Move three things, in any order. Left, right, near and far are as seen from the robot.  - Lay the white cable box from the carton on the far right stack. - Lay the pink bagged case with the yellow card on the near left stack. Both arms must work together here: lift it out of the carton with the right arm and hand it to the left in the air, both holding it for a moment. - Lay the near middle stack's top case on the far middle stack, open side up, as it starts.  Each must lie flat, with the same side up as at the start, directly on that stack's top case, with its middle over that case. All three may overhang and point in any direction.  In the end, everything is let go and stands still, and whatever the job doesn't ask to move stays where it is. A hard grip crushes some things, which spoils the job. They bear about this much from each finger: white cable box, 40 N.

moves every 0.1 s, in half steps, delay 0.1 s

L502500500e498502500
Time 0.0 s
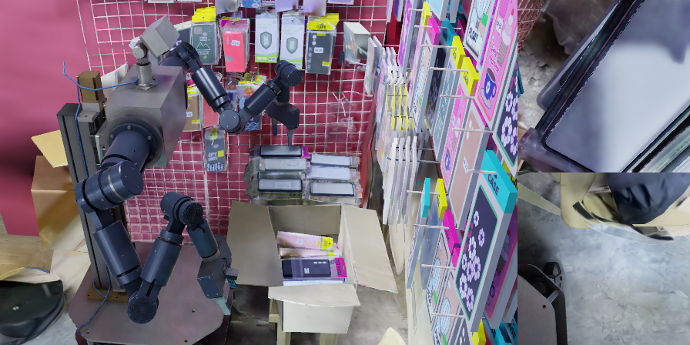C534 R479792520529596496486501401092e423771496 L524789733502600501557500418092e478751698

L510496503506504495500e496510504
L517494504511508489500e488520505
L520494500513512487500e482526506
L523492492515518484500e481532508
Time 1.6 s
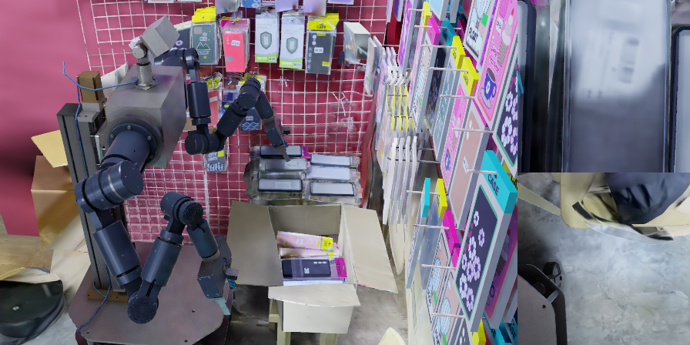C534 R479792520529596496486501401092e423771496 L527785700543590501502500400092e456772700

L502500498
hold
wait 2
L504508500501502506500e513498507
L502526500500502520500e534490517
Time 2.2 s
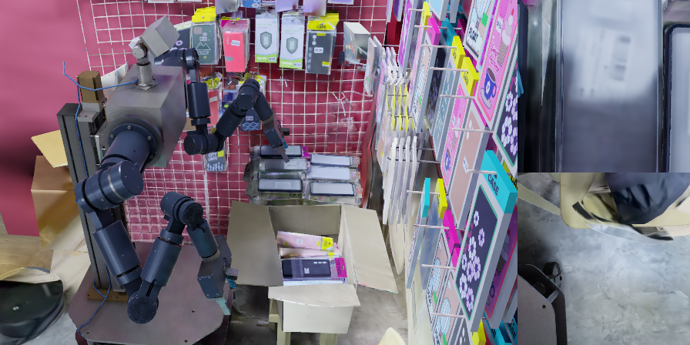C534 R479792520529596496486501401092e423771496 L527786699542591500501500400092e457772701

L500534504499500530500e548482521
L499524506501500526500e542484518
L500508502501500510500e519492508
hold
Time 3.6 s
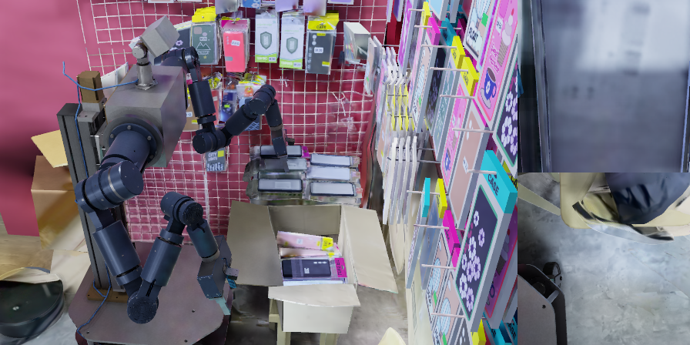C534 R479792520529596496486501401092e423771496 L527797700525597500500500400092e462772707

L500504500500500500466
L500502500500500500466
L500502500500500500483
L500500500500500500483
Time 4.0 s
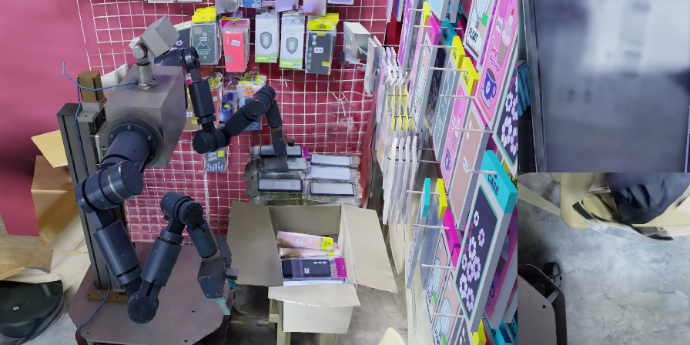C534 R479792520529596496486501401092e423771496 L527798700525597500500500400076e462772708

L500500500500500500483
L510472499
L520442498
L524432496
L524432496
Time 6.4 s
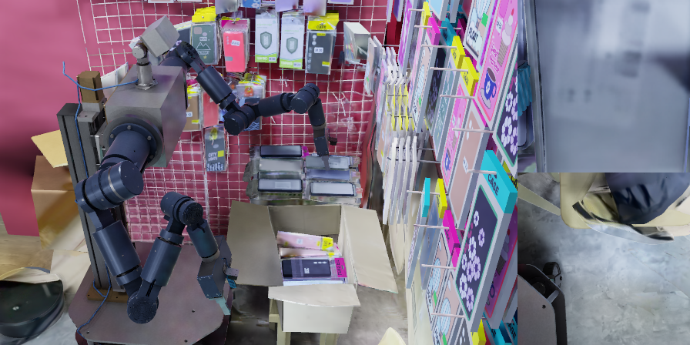C534 R479792520529596496486501401092e423771496 L568793694526597500492502400076e490749716

L520506504e511486507
L508502501e504494502
hold
hold
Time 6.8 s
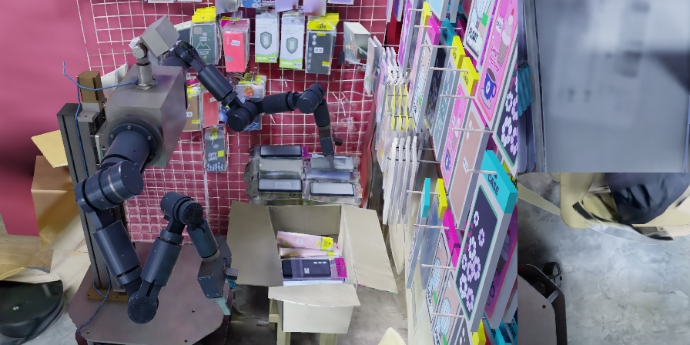C534 R479792520529596496486501401092e423771496 L572794695526597498492500400076e492746718

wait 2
L500508500
L500514500500498500490
L498522500
L498526500
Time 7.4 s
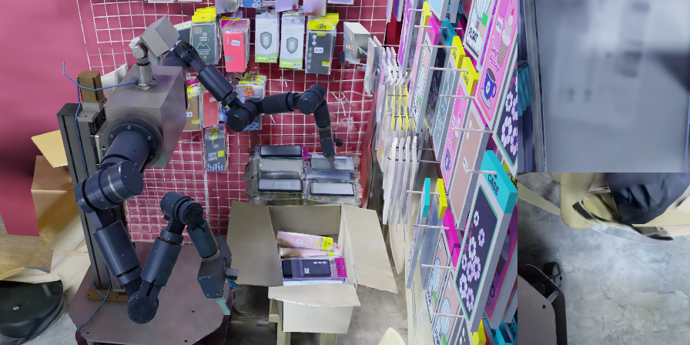C534 R479792520529596496486501401092e423771496 L572795695526596498493500400076e492747718

L500516500
L500512500
L500516502
L500516502
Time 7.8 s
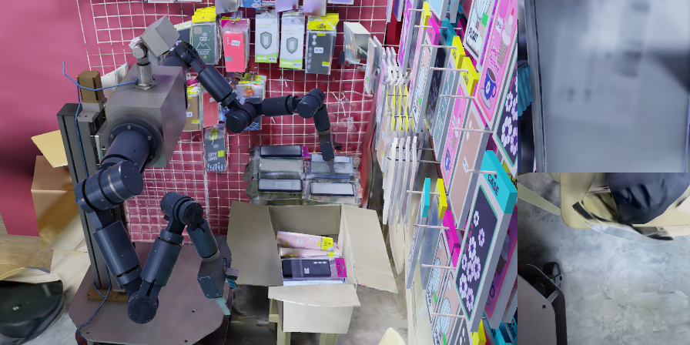C534 R479792520529596496486501401092e423771496 L572799695526597498493500400076e491748718

L500512500
L500506500498500502514
L500500500498500502512
hold
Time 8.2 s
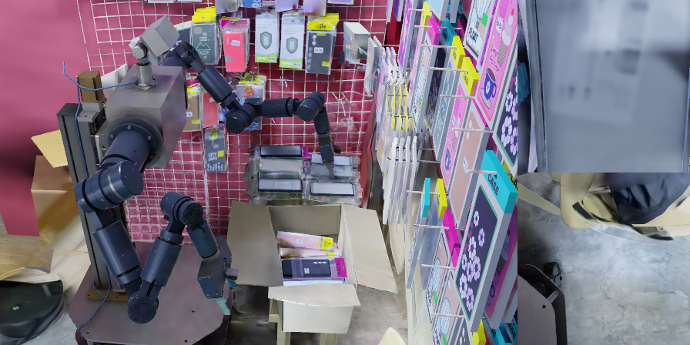C534 R479792520529596496486501401092e423771496 L571802695525597498493500400087e491749718

hold
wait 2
L495456492
L490412483
L489398471500500498504
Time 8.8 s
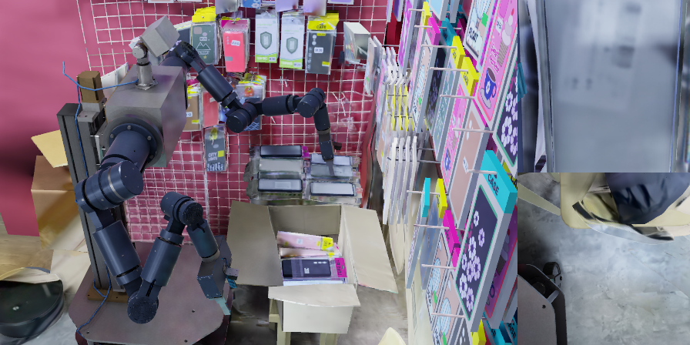C534 R479792520529596496486501401092e423771496 L571796694525597498493500400088e492747717

L485400467
L490444481
L499486494
hold
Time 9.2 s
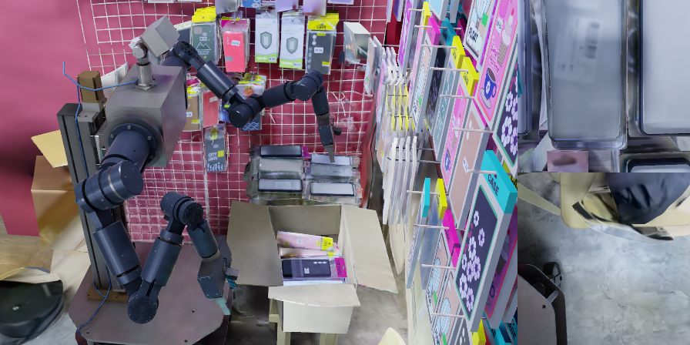C534 R479792520529596496486501401092e423771496 L569779689526597498493500400092e494740713

hold
hold
R505502506e504500504
R518506520504500502500e515502513
R536510543508500501500e530504523
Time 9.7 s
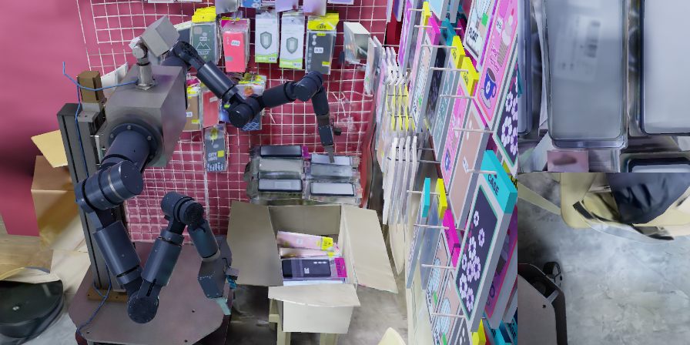C534 R480792521529596497486501401092e425771497 L569779689526597498493500400092e494740713

R555514565510498501500e544504536
R567514584512496501500e557500547
R577512603512496501500e566496558
R584510618510496503500e577490567
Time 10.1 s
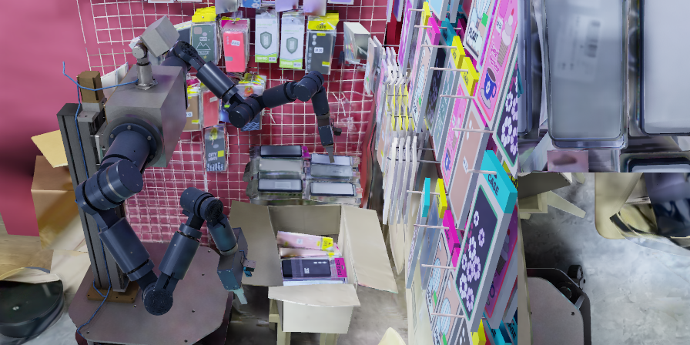C534 R492795537528596505488509401092e434771505 L569779689526597498493500400092e494740713

R588504632510494501500e580480576
R589496642508492497500e579472583
R585492646504492498500e579462589
R581484649500492496500e576452595
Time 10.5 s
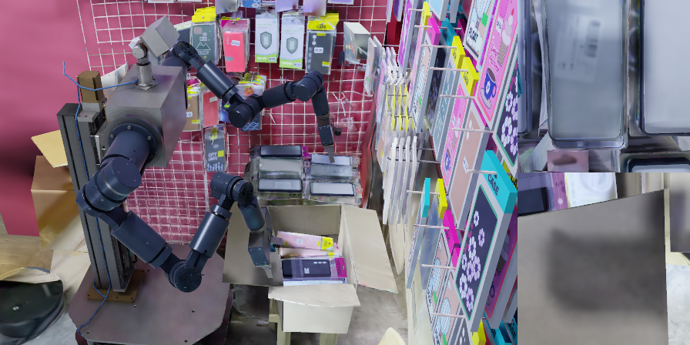C534 R511796566527596512492515401092e451766522 L569779689526597498493500400092e494740713

R575476647497492492500e566444598
R566470642495494488500e556438597
R561466631493494487500e546434594
R556462619490494485500e533432591
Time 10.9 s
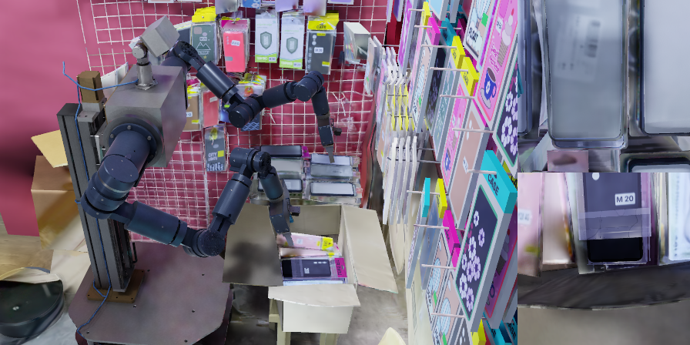C534 R527792596532594510497512401092e464754543 L569779689526597498493500400092e494740713

R549460606490496483500e523434586
R543456590490498481500e514438577
R538456575490498481500e507444568
R530460561492498483500e500454556
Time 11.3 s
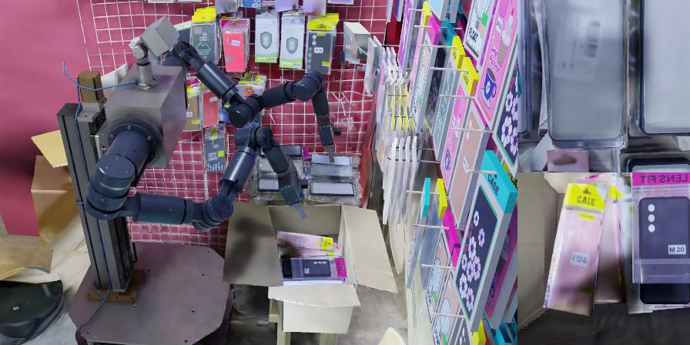C534 R538784618543590504500505400092e469740560 L569779689526597498493500400092e494740713

R525466548494500484500e497462547
R517472532495500488500e497472532
R510484517497500492500e498484518
R503494508e499496506
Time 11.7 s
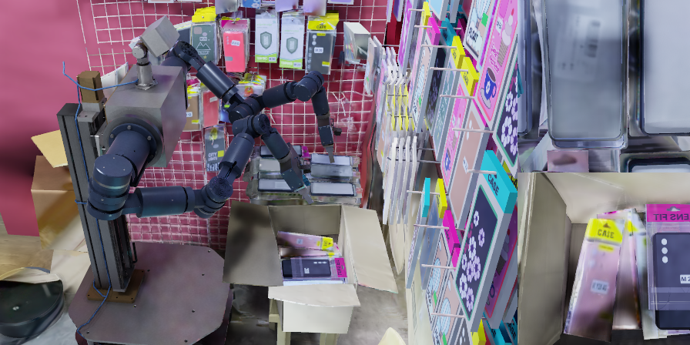C534 R542777626552585500501500400092e469733569 L569779689526597498493500400092e494740713

hold
hold
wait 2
R500508502500498502500e500500500
R501528510498496502500e500502500
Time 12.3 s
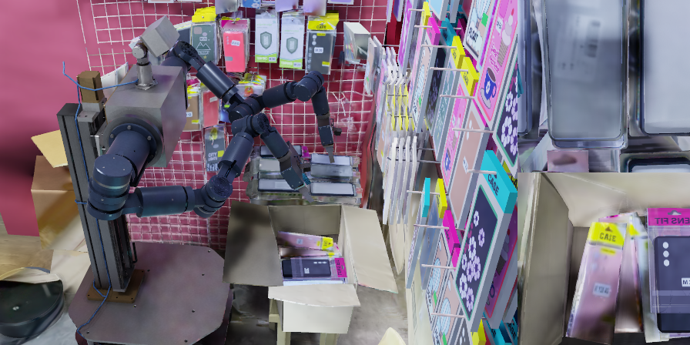C534 R543777627553585501501500400092e469733570 L569779689526597498493500400092e494740713

R500556518498492500500e498506500
R498580522498490502500e496512496
R496602520498490504500e494514499
R494612517498488504500e494518497
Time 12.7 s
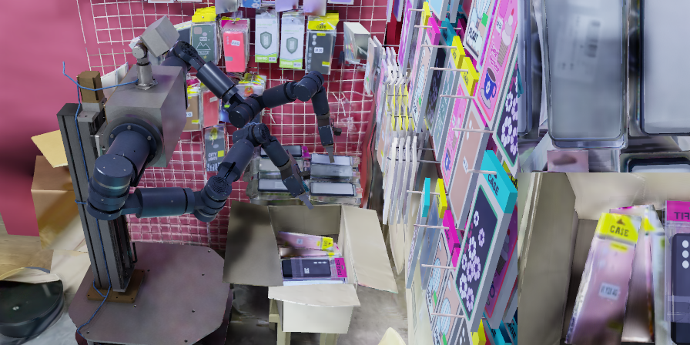C534 R543790632552585503507499400092e468734570 L569779689526597498493500400092e494740713

R495618507498490504500e494520497
R494614497500492504500e492520497
R491604493502494504500e493522495
R495588486e494518499
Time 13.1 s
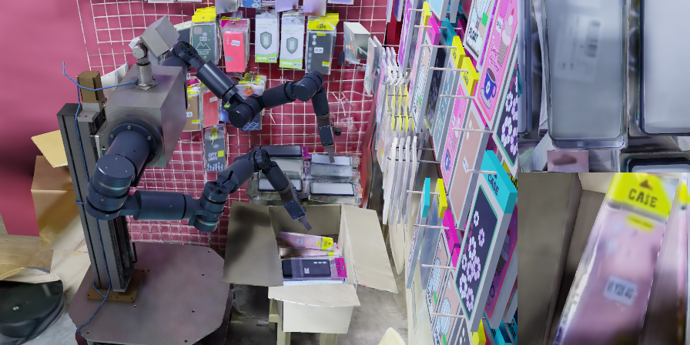C534 R541815633549587506515499401092e467738570 L569779689526597498493500400092e494740713

R497566488500498502500e494514501
R497538492e496508498
R498512496e500504496
R500502500
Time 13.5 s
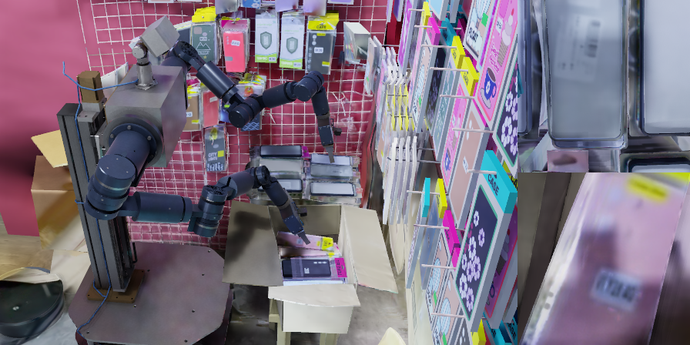C534 R541827631548587507516500401092e465740570 L569779689526597498493500400092e494740713

hold
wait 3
R500502500
R500506500
R500516500500498500500
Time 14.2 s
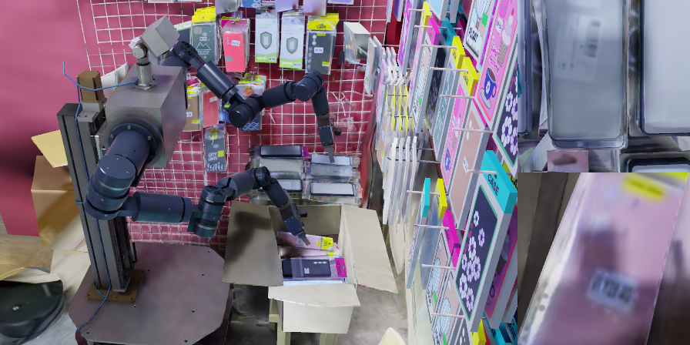C534 R541827630548587507515500401092e465741570 L569779689526597498493500400092e494740713

R500526500
R500516500
R498512502
R500516500e486516505
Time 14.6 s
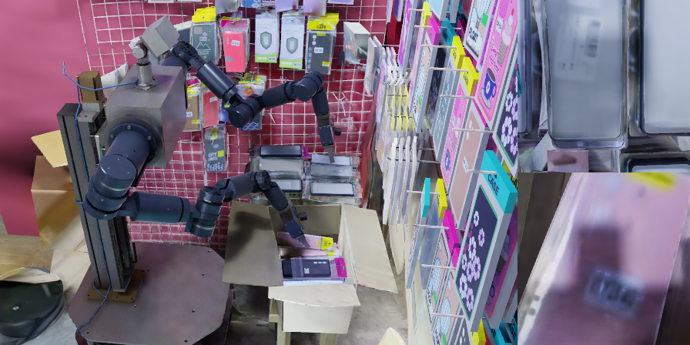C534 R541831630548587507516500401092e463742572 L569779689526597498493500400092e494740713

R498516500e486516505
R498512500
R500506500502500500460
R498502502502500500460
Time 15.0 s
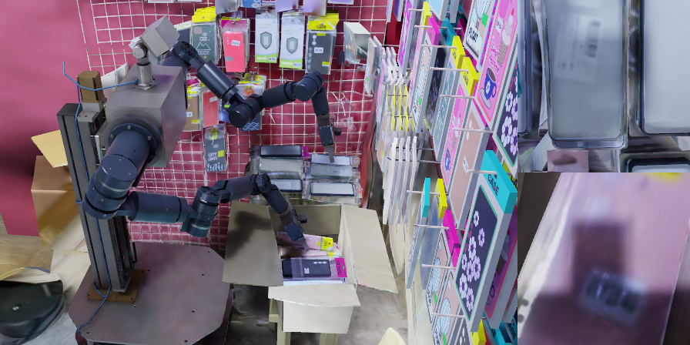C534 R541834630548587508516500401084e461744574 L569779689526597498493500400092e494740713

R500500498500500500474
R500500498500500500474
R500500500500500500474
R506454497
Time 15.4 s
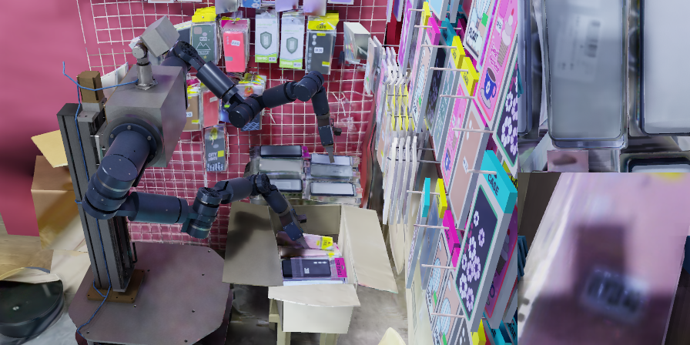C534 R541834631548587509517500401076e462743572 L569779689526597498493500400092e494740713

R510406495
R515390490
R513390489
R511390491e520474476
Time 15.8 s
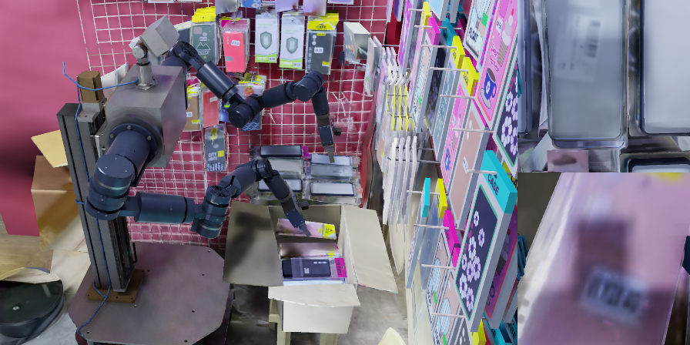C534 R542815630548588509517501401076e469737565 L569779689526597498493500400092e494740713

R509390491e513480487
R498394498
R490390505
R492438503
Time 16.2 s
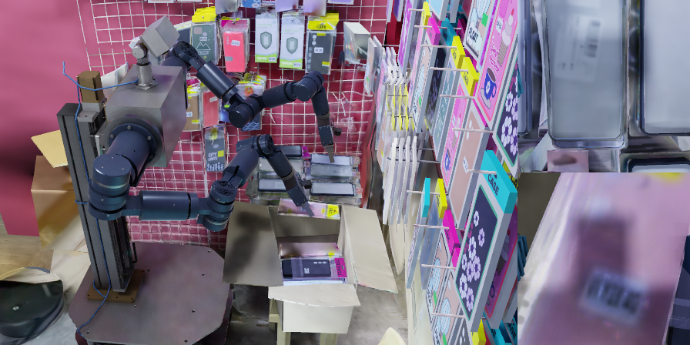C534 R542789629547588508516501401076e473730561 L569779689526597498493500400092e494740713

R498486502
hold
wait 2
R489502507498494500490e500504500
R463506530496478502490e498512498
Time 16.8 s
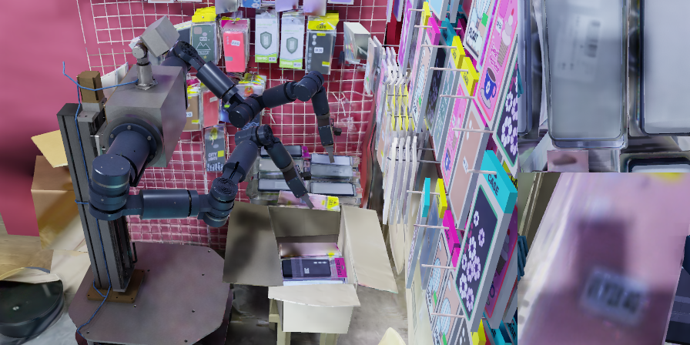C534 R542786629548587509517500401076e473729562 L569779689526597498493500400092e494740713

R429508553497458506490e495520494
R400506568499442508490e493530491
R383498574501432506490e491534491
R378490568502430502490e489536491
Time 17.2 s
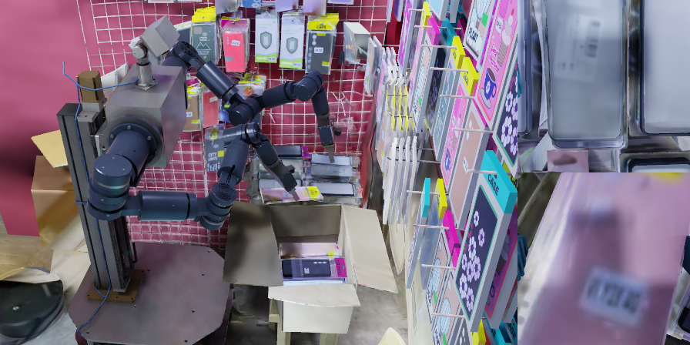C534 R524787642539589523552499415076e472733561 L569779689526597498493500400092e494740713

R381482558504434500490e487534491
R396476545506442497490e489530493
R419476532506456495490e489524495
R453486517504474498490e494514497
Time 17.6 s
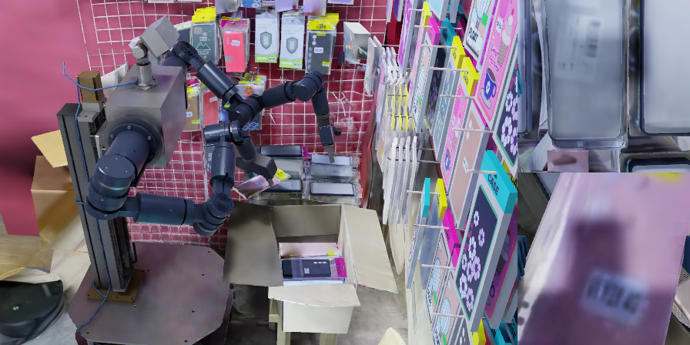C534 R500783654525588540586500449076e470740560 L569779689526597498493500400092e494740713

R484496506502490500490e498506498
hold
hold
hold
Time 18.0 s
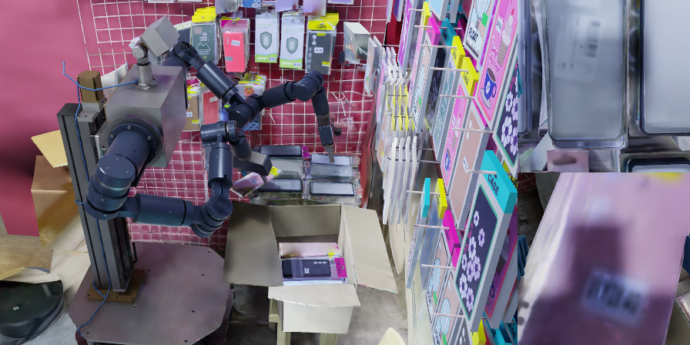C534 R496782655522588543590500455076e469742559 L569779689526597498493500400092e494740713

hold
L498500498500502500500e500498500
L491498491500512502500e500500502
L484494479498524502500e502498504
L477490470498532502500e503502506
L468490463498542504500e503502508
L460488458496554504500e503504510
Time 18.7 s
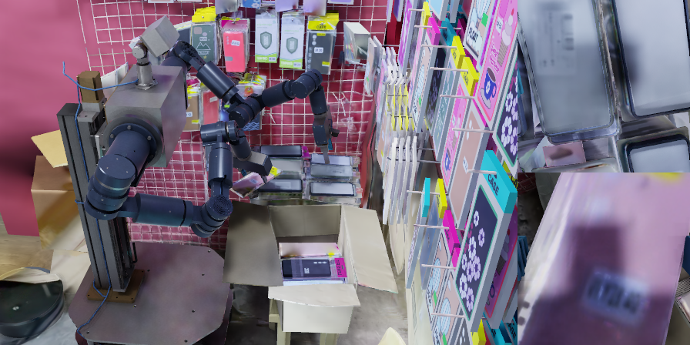C534 R496782655522588543590500455075e469742559 L565778684523597492472498404092e494740714

L451486455496560502500e501506512
L441486454496566502500e501508514
L433486454496574500500e501506514
L426486459496578498500e501508514
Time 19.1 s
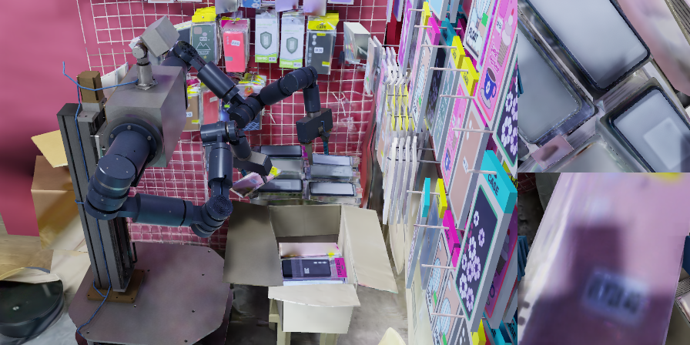C534 R496782655522588543590500455075e469742559 L553774674514597480430495429092e495741717

L418486464498580498500e501506514
L412488469498582498500e501504514
L409490477496582498500e501506514
L410490485496580498500e501506514
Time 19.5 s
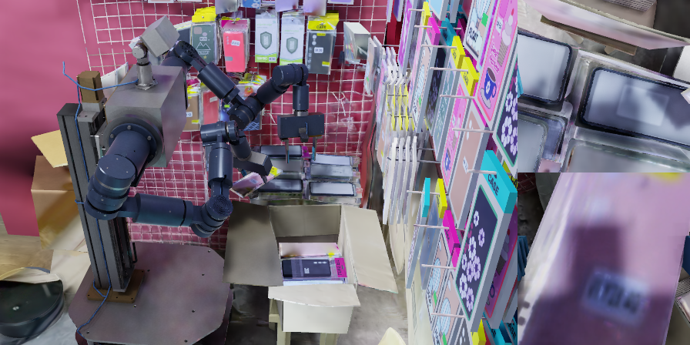C534 R496782655522588543590500455075e469742559 L535771666500596472401496485092e495742720

L413492493496576498500e501504512
L418496500496570498500e501506512
L426496505498564498500e501504512
L437498508498556498500e501504508
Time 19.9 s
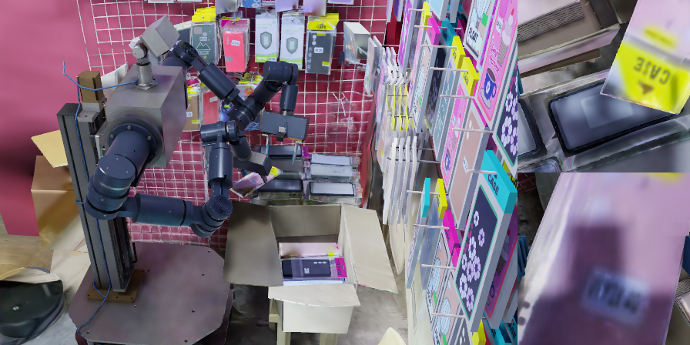C534 R496782655522588543590500455075e469742559 L517769665486595473409498541092e495743722

L449498509496546498500e499504508
L463500510498532500500e501504506
L479500506500518500500e500502502
L492500501500508500500e500500500
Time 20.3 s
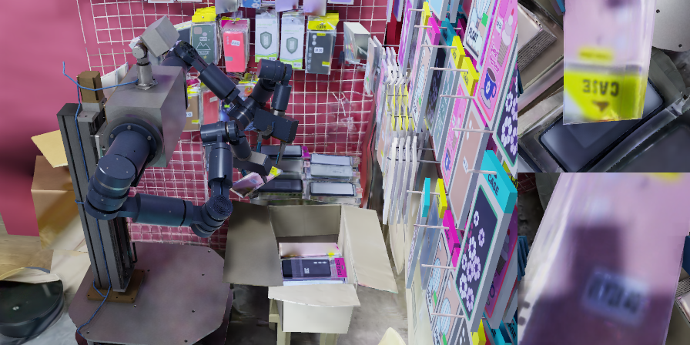C534 R496782655522588543590500455075e469742559 L507769666480595477426500567092e496743724

hold
hold
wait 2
L501532494e493516507
L505590485500506500500e479544514
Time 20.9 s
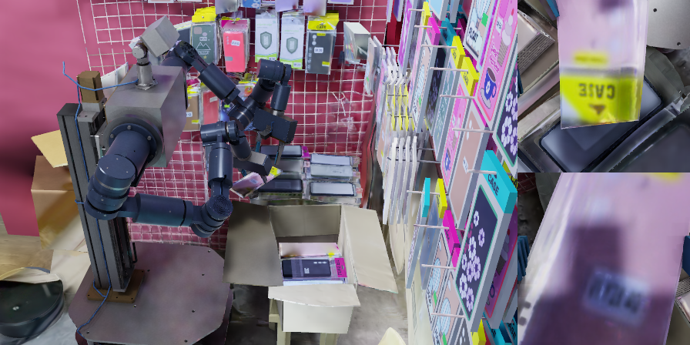C534 R496782655522588543590500455074e469742559 L506770666479595477427500569092e495744724

L501602486500508500500e475548515
L498550496e487524509
L498510500
hold
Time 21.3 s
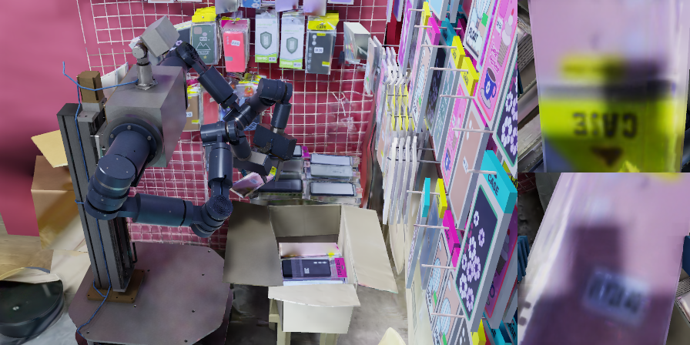C534 R496782655522588543590500455074e469742559 L506785664478595478430500571092e492751726

hold
hold
L500500500500500500460
L500500500500500500460
L502500500500500500477
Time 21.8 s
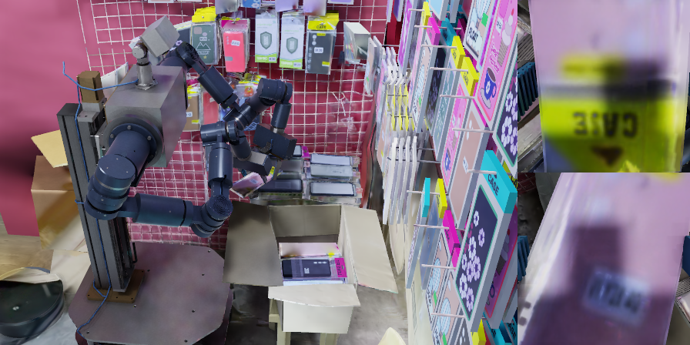C534 R496782655522588543590500456074e469742559 L506785664478595478430500571071e492751726

L500500500500500500484
L500500500500500500484
L500500500500500500484
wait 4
R500500500500500500518
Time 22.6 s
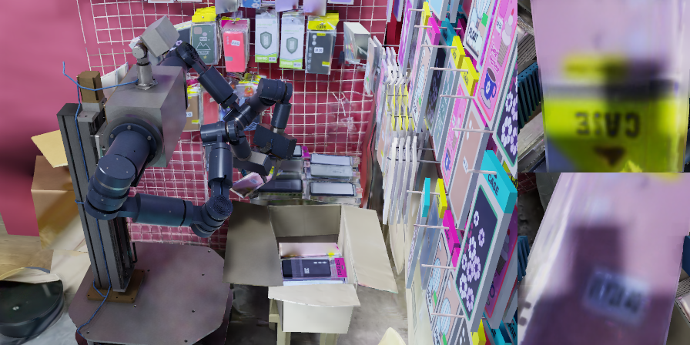C534 R496782655522588543590500456074e469742559 L506785664478595478430500571068e492751726

R500500500500500500518
R498500500500500500508
hold
hold
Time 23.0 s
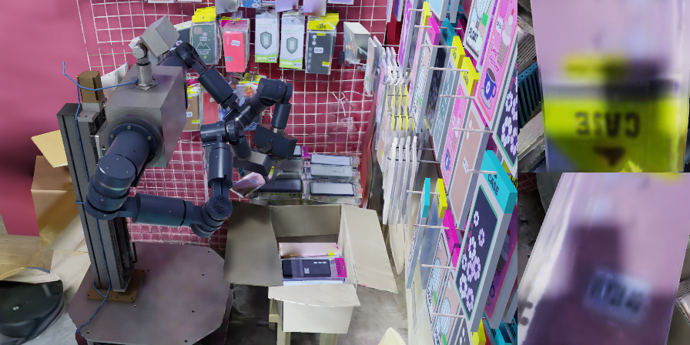C534 R496782655522587543590500456092e469741559 L506785664478595478430500571068e492751726

hold
R492460479
R484420457
R488414445500500498488
R494418438500500498488
R498456464e505494491
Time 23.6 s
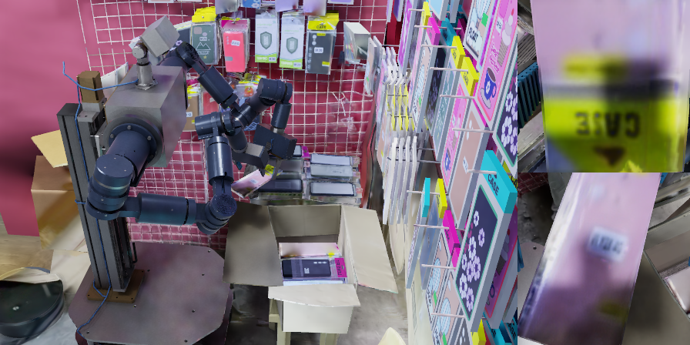C534 R493767646522587543590500456082e472737556 L506785664478595478430500571068e492751726

R501490492e495508507
hold
hold
hold
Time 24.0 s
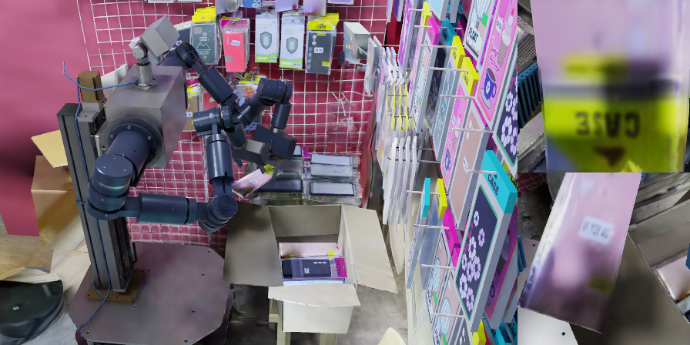C534 R493763643522587543589499455080e473737554 L506785664478595478430500571068e492751726

L504498500e500500500
L512496497498496496490e498502496
L521492494495488492490e493508493
L532488495495480490490e489512489
L542484496495474486490e486516485
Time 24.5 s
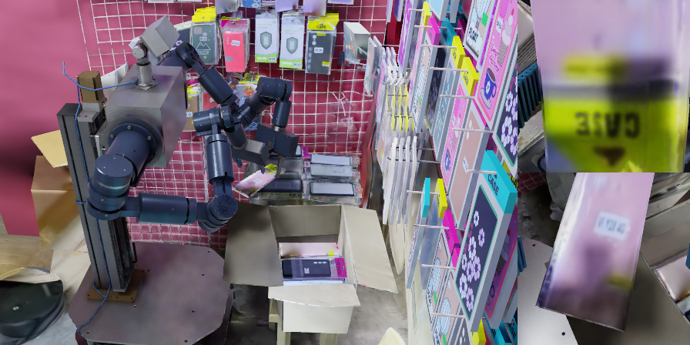C534 R493763643522587543589499455080e473737554 L510783663484595475426505567068e491752725

L550480499492470485490e482518482
L555478505490464485490e480520480
L558476514489456487490e476522478
L561476526489450487490e473524475
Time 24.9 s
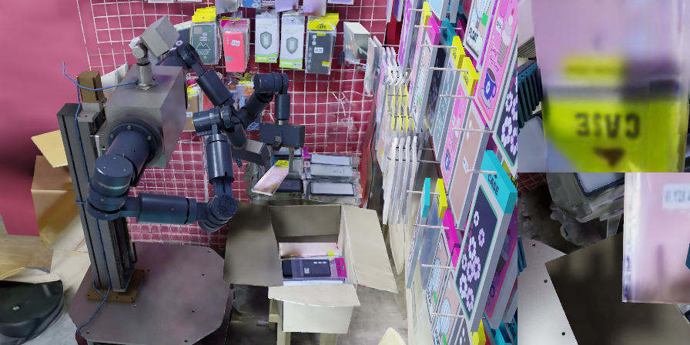C534 R493763643522587543589499455080e473737554 L522778664502594467412517544068e487756721

L558476538487444489490e471524473
L554480553487438493490e469524471
L545488568488434497490e467522471
L532494581486434499490e465522471
